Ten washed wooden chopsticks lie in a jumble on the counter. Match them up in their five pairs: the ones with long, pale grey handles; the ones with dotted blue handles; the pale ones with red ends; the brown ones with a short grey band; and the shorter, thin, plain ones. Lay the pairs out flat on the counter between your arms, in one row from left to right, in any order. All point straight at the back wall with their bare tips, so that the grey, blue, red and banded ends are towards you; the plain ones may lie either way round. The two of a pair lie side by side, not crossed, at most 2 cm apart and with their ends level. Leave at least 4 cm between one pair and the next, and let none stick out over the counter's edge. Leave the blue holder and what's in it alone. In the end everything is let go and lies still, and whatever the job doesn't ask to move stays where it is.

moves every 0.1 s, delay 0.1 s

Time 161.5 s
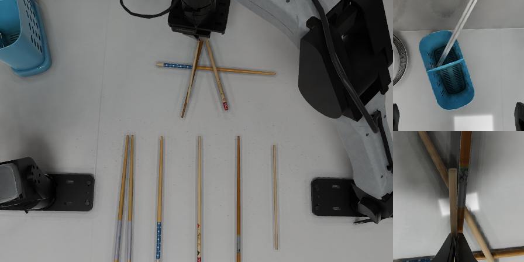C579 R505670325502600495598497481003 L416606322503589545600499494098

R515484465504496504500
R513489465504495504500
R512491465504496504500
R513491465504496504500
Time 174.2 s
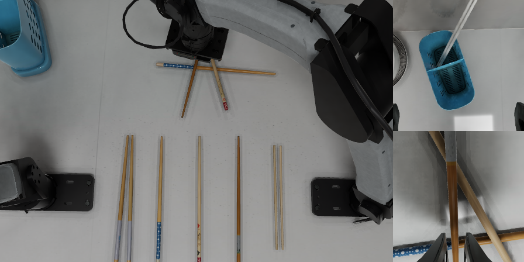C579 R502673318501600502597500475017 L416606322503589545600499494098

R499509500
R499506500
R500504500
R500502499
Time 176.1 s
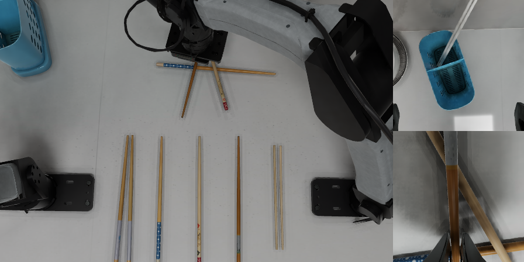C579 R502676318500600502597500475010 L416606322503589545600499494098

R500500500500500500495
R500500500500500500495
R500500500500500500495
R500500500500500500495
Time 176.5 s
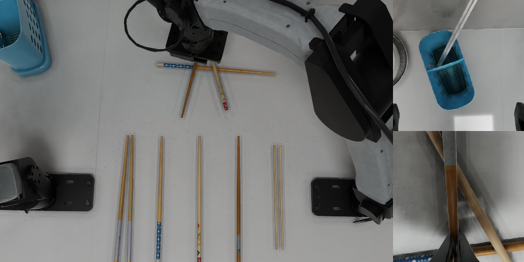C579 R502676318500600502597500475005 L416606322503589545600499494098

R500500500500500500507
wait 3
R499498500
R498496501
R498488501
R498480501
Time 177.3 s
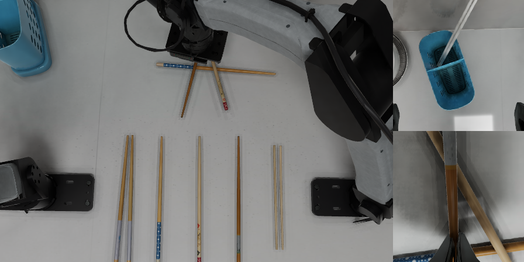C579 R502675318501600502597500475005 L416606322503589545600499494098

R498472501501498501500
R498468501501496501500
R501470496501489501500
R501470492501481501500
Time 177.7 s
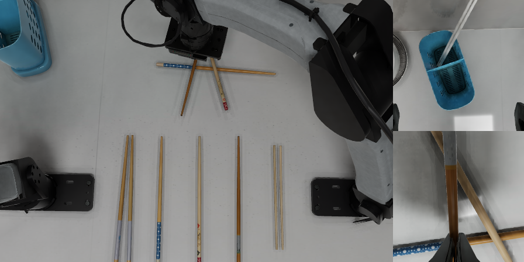C579 R502672318501600501597499476005 L416606322503589545600499494098

R503475487501475502500
R503477482501471502500
R505481479501470502500
R502484477501468503500
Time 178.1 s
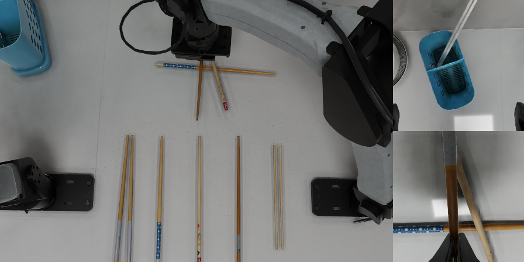C579 R505669315503600500600497495005 L416606322503589545600499494098

R499485477502467504500
R498485478502467505500
R497484479502467506500
R497484479502468506500
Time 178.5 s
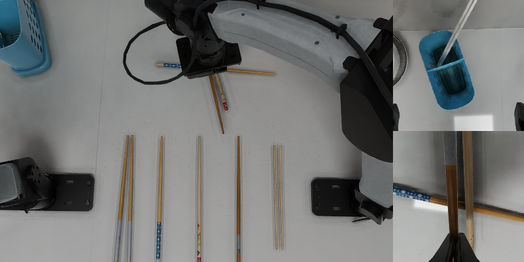C579 R508668308504600499597497523005 L416606322503589545600499494098

R496485478501468505500
R496486478501467505500
R497487477501467505500
R498487477500467505500
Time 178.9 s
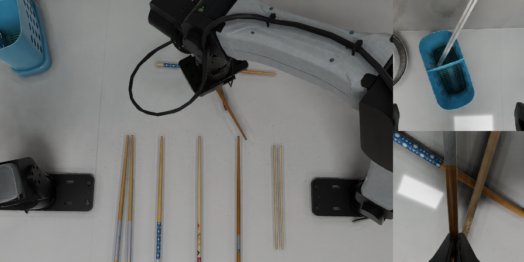C579 R510668302503600500587497550005 L416606322503589545600499494098

R498487477500467505500
R497487477500468506500
R498488475500468506500
R498488475500468505500
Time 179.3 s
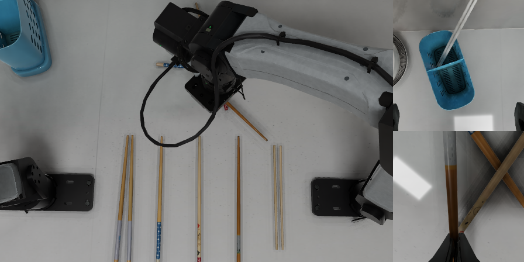C579 R512667296504600500569498572005 L416606322503589545600499494098

R497488476500467505500
R497489476500467505500
R499489476499467505500
R499489476499468505500
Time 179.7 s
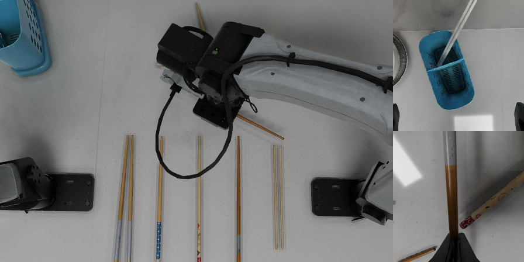C579 R513667289504600500545498589005 L416606322503589545600499494098

R499489475499468505500
R499490474499468505500
R499490474499468505500
R499490474498468505500
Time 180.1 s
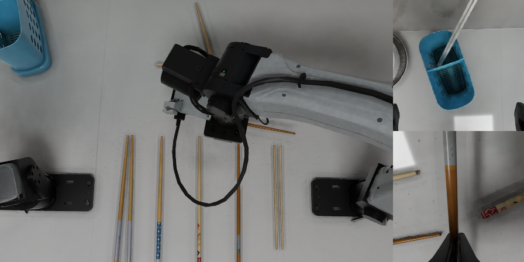C579 R515667283504600500518499598005 L416606322503589545600499494098

R499491475498468505500
R500491474498468504500
R500491473498468504500
R500491473498468504500
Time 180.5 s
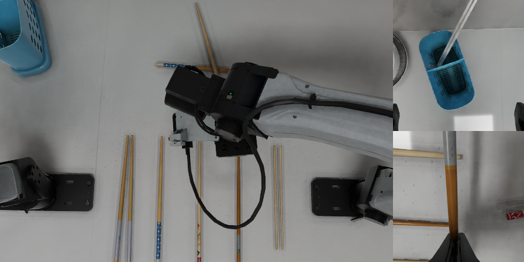C579 R516666276504600501489500599005 L416606322503589545600499494098

R501492473498468504500
R502492473498468504500
R502492473497468504500
R502492473497468504500
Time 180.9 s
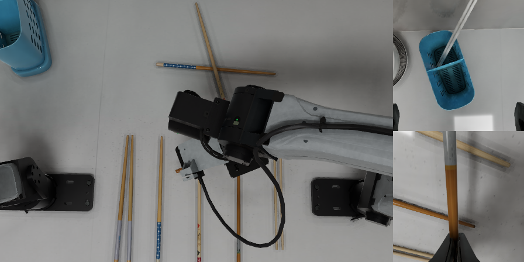C579 R518666270504600501460500592005 L416606322503589545600499494098

R503492474497468503500
R503493472497468503500
R504493472497468503500
R505493472497469502500
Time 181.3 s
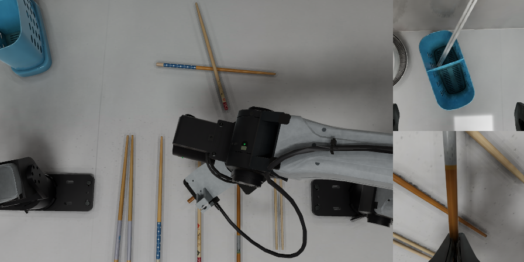C579 R519666263503600502435501576005 L416606322503589545600499494098

R506493473497469502500
R506494473497469502500
R508494473497469502500
R508494472497469501500
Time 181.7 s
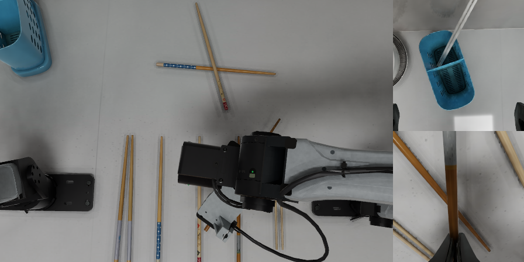C579 R520665256503600502416501555005 L416606322503589545600499494098

R507494473497469501500
R507495473497469501500
R508501477497470501500
R508506480497470501500
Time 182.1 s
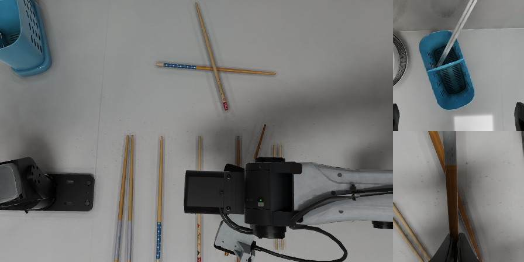C579 R522666249502600503404502529005 L416606322503589545600499494098

R504511485497477501500
R500513488497483502500
R497512491497488503500
R497508492497492502500
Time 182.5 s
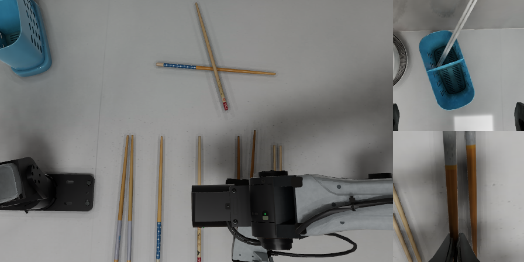C579 R524670246503600503400503509005 L416606322503589545600499494098

R497507492497494502500
R497506492497496502500
R499508492497496501500
R500508493497496500500
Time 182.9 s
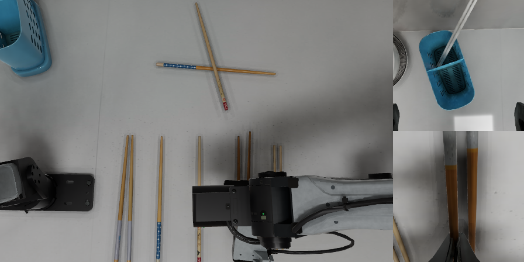C579 R524673246502600503400501506005 L416606322503589545600499494098

R499507493497496501500
R499505493497497501500
R499505493497497501500
R499503493497497501500
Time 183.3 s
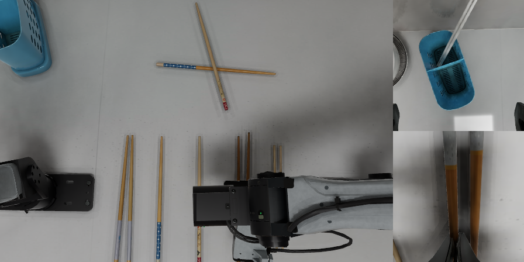C579 R523675246502600503400501506005 L416606322503589545600499494098

R500501492497497500500
R500499493497497500500
R501499493497497500500
R501498493497497500500
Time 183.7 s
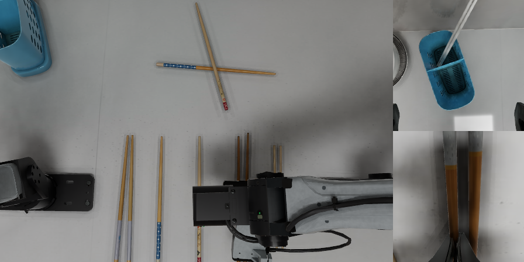C579 R523676246501600503400501506005 L416606322503589545600499494098

R501498493497497500500
R501498493497497500500
R501498493497497500500
R501498493497497500500
R501498493497498500500
R501498494
R501498495
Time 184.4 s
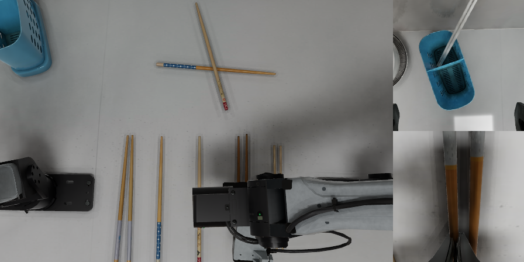C579 R523676246501600502400501504005 L416606322503589545600499494098

R501498496
R501498497
R501498497
R501498497
R501498497
R501498497
R501498497499500500514
R501498498499500500505
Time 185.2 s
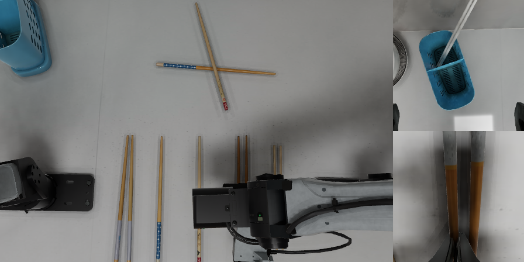C579 R523676245501600501400501503007 L416606322503589545600499494098

R501499499
R500498499499500500495
hold
hold
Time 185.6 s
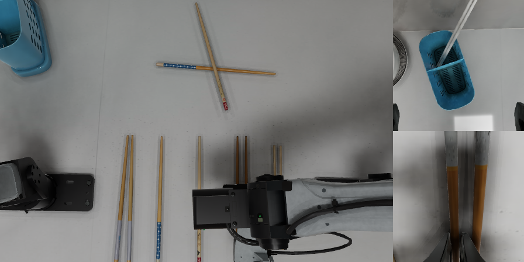C579 R523676244501600501400501503010 L416606322503589545600499494098

hold
R499496500
R497494500500500501500
R497486500
R495478500
R494468501500502503500
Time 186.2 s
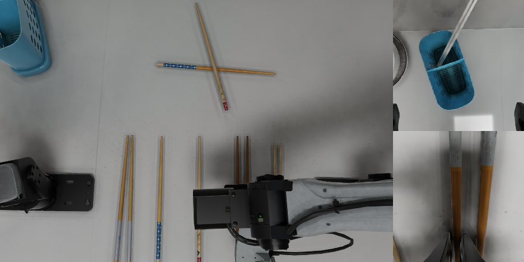C579 R524675244502600500400502503010 L416606322503589545600499494098

R496464501500503502500
R498468505500510500500
R500473510500518499500
R500482516500525498500
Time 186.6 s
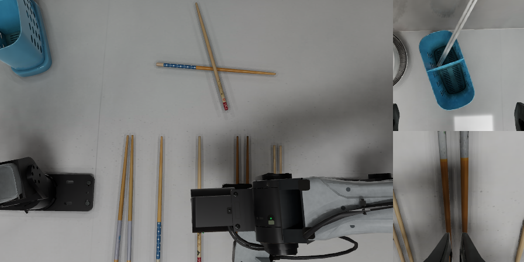C579 R522665244499600500400499505010 L416606322503589545600499494098

R499488522501529499500
R496492525501530500500
R493494526501531500500
R491496527501531500500
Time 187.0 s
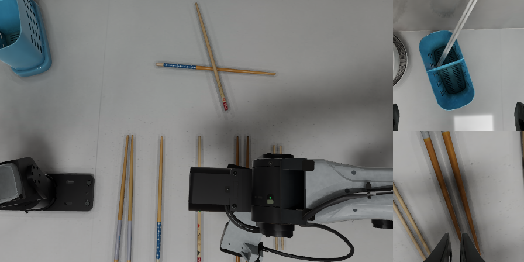C579 R522662250501600500405501531010 L416606322503589545600499494098

R490498527501531500500
R491499528501531500500
R491499528501531500500
R490498528502531500500
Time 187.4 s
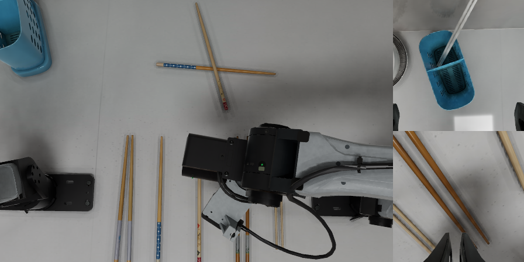C579 R521662259502600500418502557010 L416606322503589545600499494098

R490498528502531500500
R491498529502531500500
R491499530502531500500
R491499530502531499500
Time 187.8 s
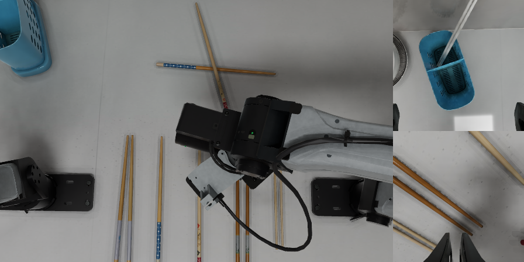C579 R519662266502600499438502578010 L416606322503589545600499494098

R491499530502531499500
R491499530502532499500
R492499530502532499500
R493499531502532499500
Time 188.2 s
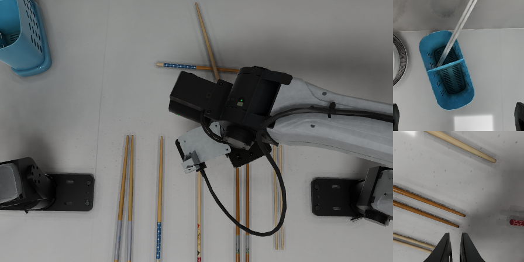C579 R517662274503600498463502593010 L416606322503589545600499494098

R493500531502532499500
R493500531502532499500
R492500531502532499500
R492500531502532499500
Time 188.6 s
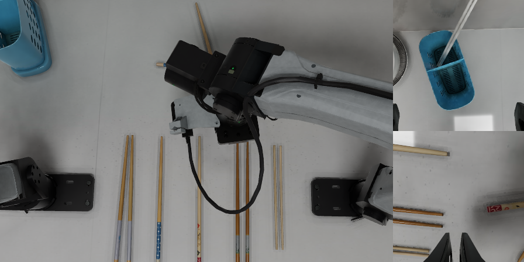C579 R516662283503600498492503600010 L416606322503589545600499494098

R493500531502532499500
R494500530501532499500
R494500530501532499500
R494501530501532499500
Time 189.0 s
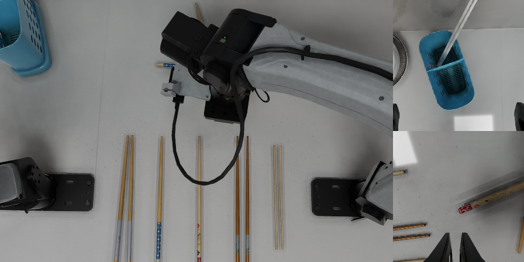C579 R514662291504600497521502598010 L416606322503589545600499494098

R493501530501532499500
R493501530501532499500
R493501530501532499500
R494501530500532499500
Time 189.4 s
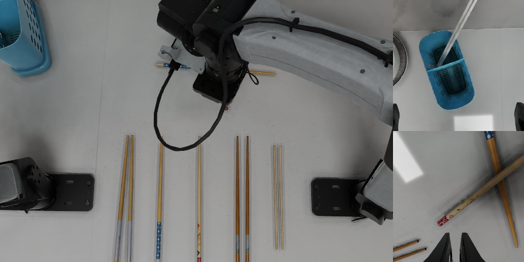C579 R513662299504600496548501588010 L416606322503589545600499494098

R494502529500532499500
R495502529500533499500
R495502529500533499500
R495502529500533499500
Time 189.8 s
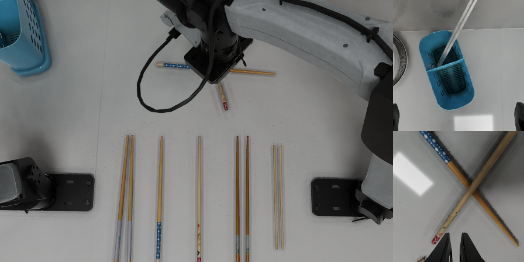C579 R511661307503600495571502570010 L416606322503589545600499494098

R495502529500532499500
R497503521500524498500
R499504518500524498500
R499504516500524498500
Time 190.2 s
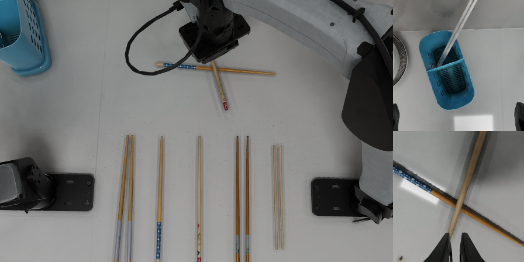C579 R509661314502600494587502549010 L416606322503589545600499494098

R499504516500521499500
R499506515501519499500
R500509513501517499500
R500511510501512499500
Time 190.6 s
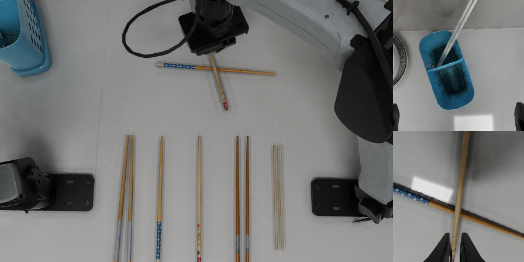C579 R509662316501600493594501533010 L416606322503589545600499494098

R499513510501509499500
R499513510502506500500
R500513510502504499500
R501513509501504499500
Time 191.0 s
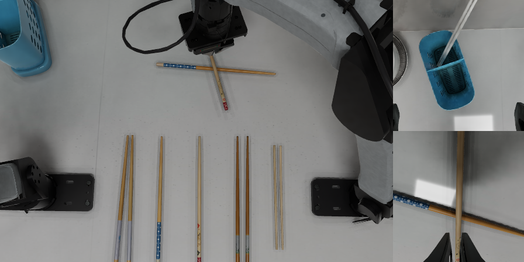C579 R509663317501600493596501528010 L416606322503589545600499494098

R502512508501503499500
R502512508501503499500
R502511508501503499500
R502510508501503499500
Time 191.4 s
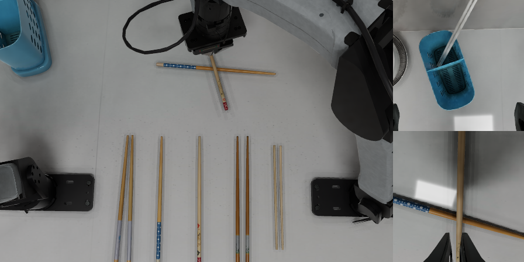C579 R508664317501600493596501527010 L416606322503589545600499494098

R502510507501503499500
R502509507501503499500
R503509507501503498500
R503509507501503498500
R503509507501503498500
R503509507501503498500
R503509507501503498500
R503509507501503498500
R502508507
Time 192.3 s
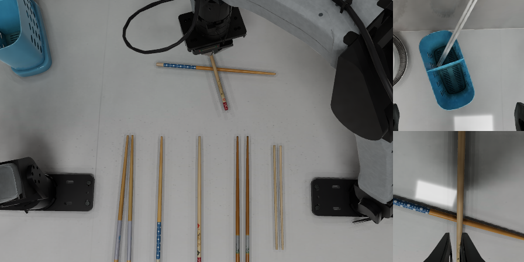C579 R508665317501600493596501526010 L416606322503589545600499494098

R501505505
R500502504
R500500503
R500499503
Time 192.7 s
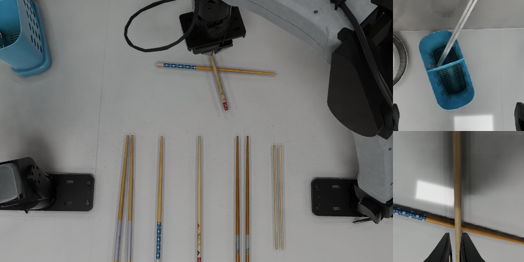C579 R509666318501600492597501524010 L416606322503589545600499494098

R500500503
R500499503
R500499502
R500499503
R500499503
R501500503
R500499503
R500499503
R501502503501500500507
R501504503501500500507
R501511502
R501516501
R501516501
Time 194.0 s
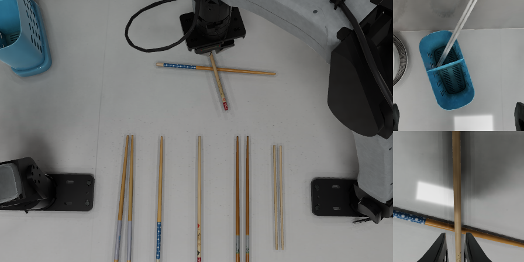C579 R509668318501600492597501524017 L416606322503589545600499494098

R499514503
R498512504
R499511503
R500511502
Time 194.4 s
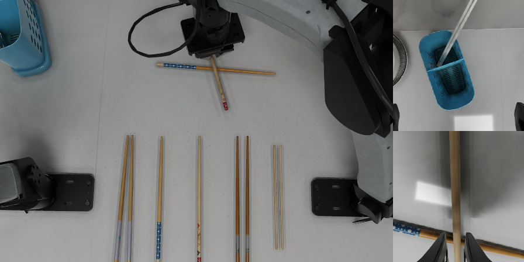C579 R509672318501600492597501524017 L416606322503589545600499494098

R500510502
R499510503
R500509502
R500507502
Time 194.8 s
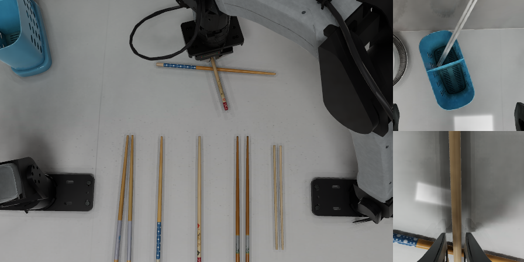C579 R509675318501600492597501524017 L416606322503589545600499494098

R501504501
R500502502
R501502501
R501502501
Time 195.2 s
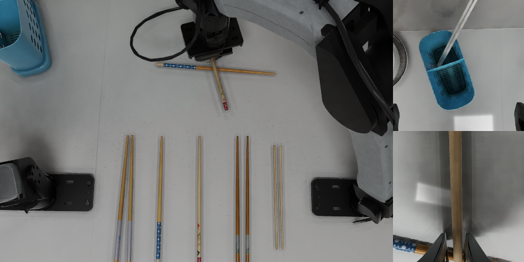C579 R509676318501600493597501524017 L416606322503589545600499494098

R501502501
hold
R501501501
R501501501
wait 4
R501501501501500499495
R501500501501500499495
R501500501501500499494
R501500500501500500495
R501500500500500500495
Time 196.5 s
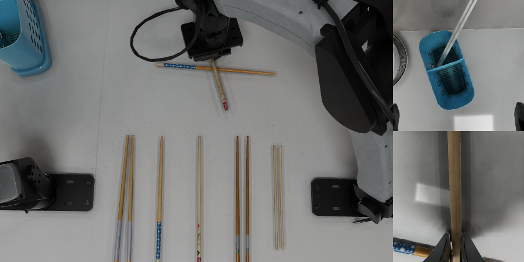C579 R509676318501600493597501524009 L416606322503589545600499494098

R501500500500500500495
R500500500500500500495
R500500500500500500495
R500500500500500500495
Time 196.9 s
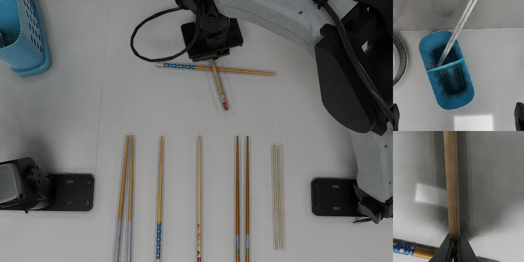C579 R509676318501600493597501524005 L416606322503589545600499494098

R500500500500500500507
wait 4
R500497501
R499495501501500500500
R499487501
R499479501
R499471500
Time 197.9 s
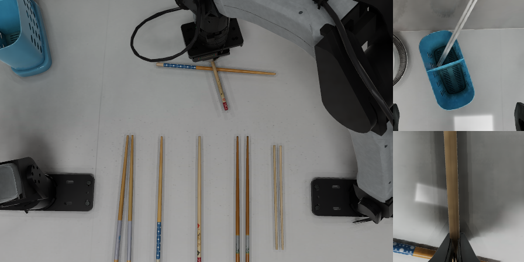C579 R509676318501600493597501524006 L416606322503589545600499494098

R498464500
R499466489502502501500
R499468478502504501500
R500473465503505501500
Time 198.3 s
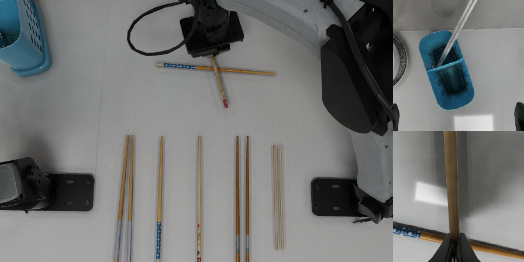C579 R509671318502600492597500523006 L416606322503589545600499494098

R498477455503505502500
R497483457503504502500
R494486461504505503500
R493487462504506504500
